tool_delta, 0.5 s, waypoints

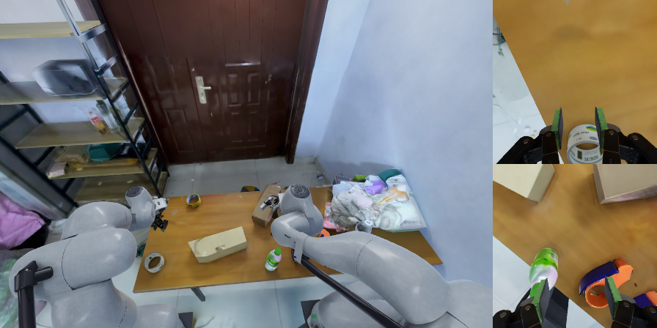R 142 896 444, -11 99 8, 64 1 77, 70. L -487 1006 509, -2 100 2, 99 3 -17, 42. Camera 1118, -1 71 70, 100 1 0

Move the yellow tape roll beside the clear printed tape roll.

R538560529501504492501 L595515505497498503499
